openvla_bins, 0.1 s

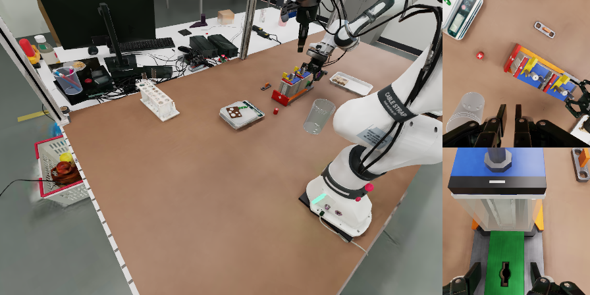R 515 -397 1264, -41 82 41, -70 -57 43, 66. L 347 -435 902, 14 57 81, 25 -81 53, 16. Camera 672, 8 -66 -75

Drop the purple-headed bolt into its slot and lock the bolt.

128 128 128 128 128 128 190 128 128 128 128 128 128 46
